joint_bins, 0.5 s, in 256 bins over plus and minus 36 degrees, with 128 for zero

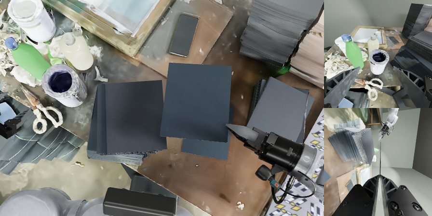R joints -6 32 -5 -135 -18 -55 -9, 251 -164 342, 36 92 -14, 5 13 99, 1. L joints -1 56 6 -128 -63 24 -45, 245 395 242, 74 -33 -59, -38 -92 3, 83. Camera 109 -26 1010, 24 4 -97, 16 -99 0

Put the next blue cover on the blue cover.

121 103 86 160 68 165 84 0 128 128 128 128 128 128 128 255
